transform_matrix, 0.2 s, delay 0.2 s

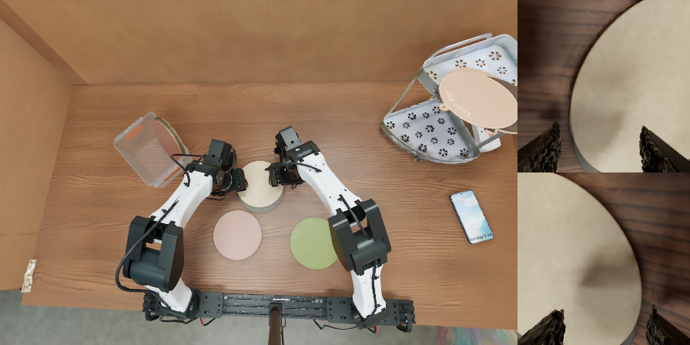R 381 -14 34, -4 32 -95, 17 -93 -32, 50. L 360 119 34, 7 -31 -95, 17 -93 31, 49. Camera 152 -10 945, 27 7 -96, 3 -100 -6
right matrix: 0.985 0.166 -0.044 0.381 0.172 -0.933 0.316 -0.014 0.011 -0.319 -0.948 0.034; gripper: 0.050
left matrix: 0.983 0.166 0.074 0.360 0.181 -0.935 -0.305 0.119 0.019 0.313 -0.949 0.034; gripper: 0.049

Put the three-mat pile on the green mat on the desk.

right matrix: 0.985 0.162 -0.058 0.378 0.172 -0.937 0.306 -0.016 -0.005 -0.311 -0.950 0.026; gripper: 0.051
left matrix: 0.983 0.173 0.054 0.354 0.181 -0.937 -0.299 0.121 -0.001 0.304 -0.953 0.025; gripper: 0.048
